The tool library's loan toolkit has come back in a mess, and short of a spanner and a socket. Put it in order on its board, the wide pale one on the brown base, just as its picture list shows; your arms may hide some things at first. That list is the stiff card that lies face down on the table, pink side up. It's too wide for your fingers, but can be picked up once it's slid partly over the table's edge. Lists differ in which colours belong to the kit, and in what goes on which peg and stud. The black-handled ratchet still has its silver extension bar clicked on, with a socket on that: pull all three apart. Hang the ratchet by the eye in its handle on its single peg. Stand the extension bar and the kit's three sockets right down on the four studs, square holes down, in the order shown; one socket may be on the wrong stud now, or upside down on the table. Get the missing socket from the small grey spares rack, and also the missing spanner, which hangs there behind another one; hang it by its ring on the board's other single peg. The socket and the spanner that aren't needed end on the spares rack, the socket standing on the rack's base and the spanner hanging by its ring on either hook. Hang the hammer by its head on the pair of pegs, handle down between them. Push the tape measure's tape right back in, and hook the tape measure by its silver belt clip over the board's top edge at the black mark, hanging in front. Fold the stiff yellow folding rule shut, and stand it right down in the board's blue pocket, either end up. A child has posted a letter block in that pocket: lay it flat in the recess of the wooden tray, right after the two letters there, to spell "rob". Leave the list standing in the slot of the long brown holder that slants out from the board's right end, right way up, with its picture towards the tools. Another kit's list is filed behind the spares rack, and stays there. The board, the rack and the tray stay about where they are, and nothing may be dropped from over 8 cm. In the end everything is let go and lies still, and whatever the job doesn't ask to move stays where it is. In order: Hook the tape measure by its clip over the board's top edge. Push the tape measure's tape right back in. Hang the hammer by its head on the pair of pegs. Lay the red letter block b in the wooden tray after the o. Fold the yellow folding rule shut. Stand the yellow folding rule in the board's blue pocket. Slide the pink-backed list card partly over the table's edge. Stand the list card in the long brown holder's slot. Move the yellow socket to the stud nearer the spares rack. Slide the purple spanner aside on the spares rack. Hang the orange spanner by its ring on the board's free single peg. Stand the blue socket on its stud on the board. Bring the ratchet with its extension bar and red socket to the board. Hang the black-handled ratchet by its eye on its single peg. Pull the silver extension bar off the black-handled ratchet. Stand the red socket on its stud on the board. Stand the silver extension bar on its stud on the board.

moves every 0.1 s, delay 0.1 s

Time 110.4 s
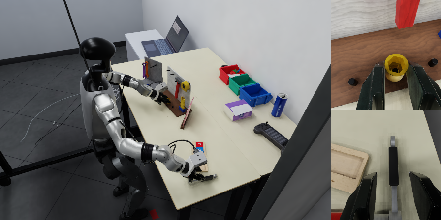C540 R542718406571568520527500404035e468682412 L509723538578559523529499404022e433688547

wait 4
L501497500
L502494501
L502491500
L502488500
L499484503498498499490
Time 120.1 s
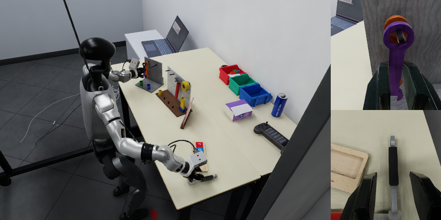C540 R542718406571568520527500404035e468682412 L471702592559518579580500440014e398679553

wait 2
L497498495502501499490
L494495491503501498490
L489494481503501498490
L486493474
L502494470
L520493471
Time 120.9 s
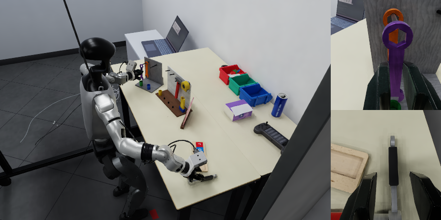C540 R542718406571568520527500404035e468682412 L467701586560518578580500440014e396679552

L529495476
L524500480
L518501485
L514501489
L507500495
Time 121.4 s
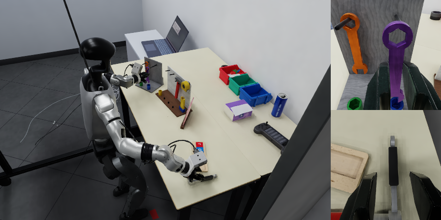C540 R542718406571568520527500404035e468682412 L477700576561516577579498438014e404686552

L503499499
L501498501
L501497501
L501497501
L501496500
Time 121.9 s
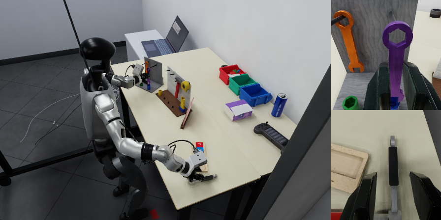C540 R542718406571568520527500404035e468682412 L478700575561517578579500438014e406687551

L501497500
hold
hold
hold
hold
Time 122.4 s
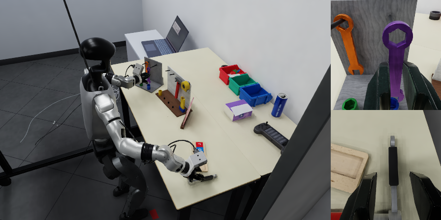C540 R542718406571568520527500404035e468682412 L479700575561515578579500438014e406687551

hold
L502500504502500499490
L504499509503500497490
L507500512503500497490
L509500513
L510501514
L509502514
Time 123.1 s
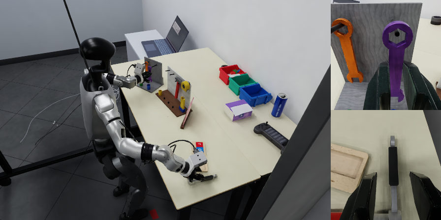C540 R542718406571568520527500404035e468682412 L481700580561511579579500439014e408688551

L509503514
L509504514
L506505510
L503507507
L501505503
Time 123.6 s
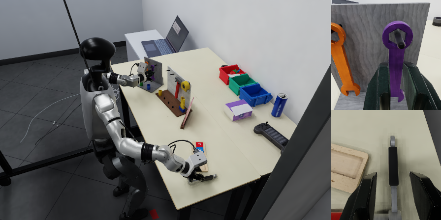C540 R542718406571568520527500404035e468682412 L485701584561511579579500439014e411688551

L501502502
hold
hold
hold
L500501500500499501517
L500501500500500501517
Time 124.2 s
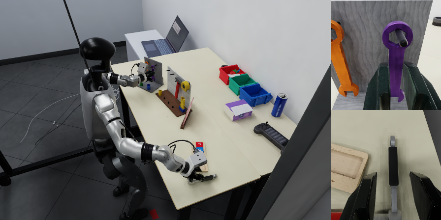C540 R542718406571568520527500404035e468682412 L485702585561511578579499439014e411689551

L500501500500500501514
hold
hold
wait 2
L496499494
L491499488
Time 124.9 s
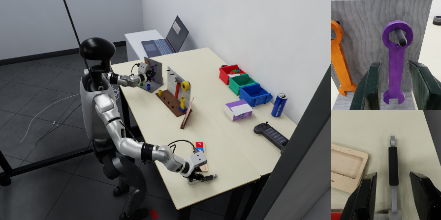C540 R542718406571568520527500404035e468682412 L485702585561511579579500439029e410689551

L482498482499500500500
L476496481498501500500
L471495496497501500500
L469495511496500500500
L476497522496500500500
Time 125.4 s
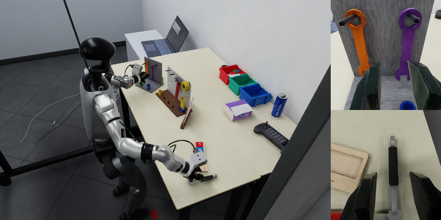C540 R542718406571568520527500404035e468682412 L474702581559515579580502440029e403685552

L486496524497500499500
L496496522
L498498520498499500500
L500499512
L500499506
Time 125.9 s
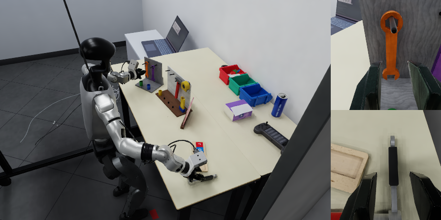C540 R542718406571568520527500404035e468682412 L469701590559518578580501440029e398679553

L500500502
hold
hold
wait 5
L503501504
L506502508
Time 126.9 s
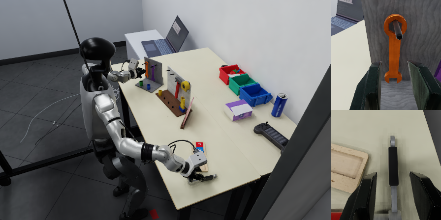C540 R542718406571568520527500404035e468682412 L470701591559518579580500440029e398679553

L509503512
L510506514499501500500
L509506513
L506506511
L503504506
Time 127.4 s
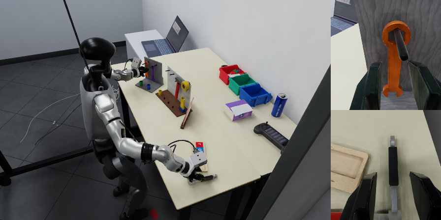C540 R542718406571568520527500404035e468682412 L474702596560518578579499439029e402681554

L501503502
L501501500500501501471
L501500499500501501471
L501500500500501500483
L500500500500500500487
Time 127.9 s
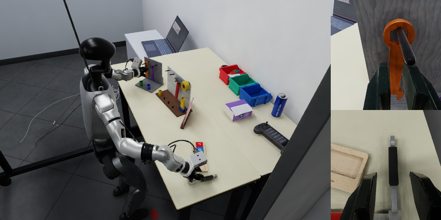C540 R542718406571568520527500404035e468682412 L474703597560519578579499439014e402681554

L500500500500500500487
L501500499500500500487
hold
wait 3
L497498496502500499490
L494495491503500498490
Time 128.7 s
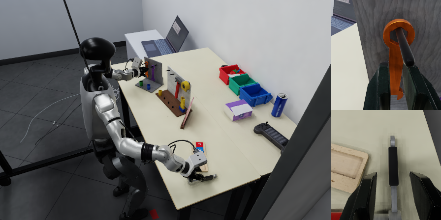C540 R542718406571568520527500404035e468682412 L474703597560519578579499439014e402681554

L487494482503501498490
L483493476
L481492472
L480491471
L496490468501505498490
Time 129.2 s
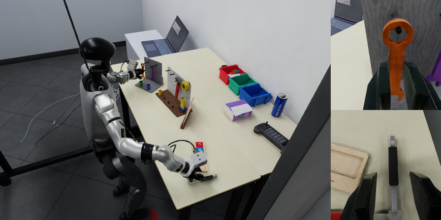C540 R542718406571568520527500404035e468682412 L468702589561517578579500438014e397679553

L513486465502511497490
L531486459503515497490
L538493455503517500490
L545498454502515501490
L546502455502512503490
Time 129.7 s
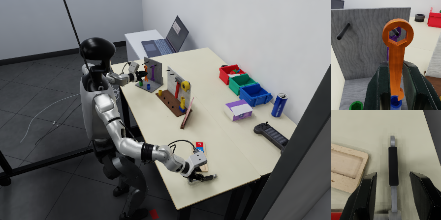C540 R542718406571568520527500404035e468682412 L477697572573513567567498426014e400681553

L545505459502509503490
L541507466502507504490
L535507474501505504490
L532504478501505504490
L526502482500505503490
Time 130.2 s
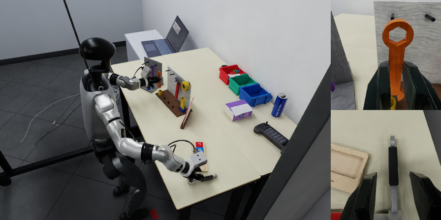C540 R542718406571568520527500404035e468682412 L497696556582514556556499417014e417690551

L523502484499505503490e520506493
L517501488499505502490
L514499490499504501490
L508497496
L505498497
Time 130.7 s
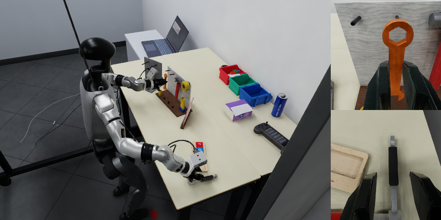C540 R542718406571568520527500404035e468682412 L505697551584517551552500414014e424691548

L502499499
L501498498
L501497498
L501497498
L501497498
L501498498
L501499499
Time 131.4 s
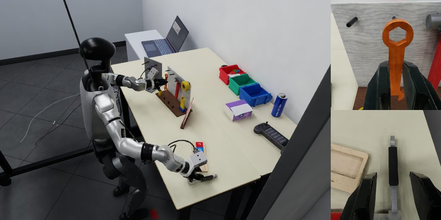C540 R542718406571568520527500404035e468682412 L505696550585517550551500414014e425692548

hold
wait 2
L505500503501501498490
L509500506502501497490
L513500510502500497490
L514501511502500497490
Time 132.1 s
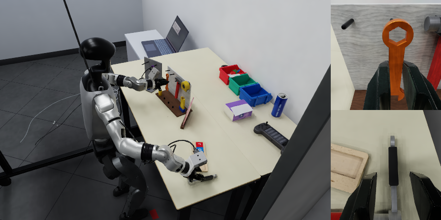C540 R542718406571568520527500404035e468682412 L508696551586516549550499413014e426692548

L515502511
L516503512
L512504510
L508506508
L503504505
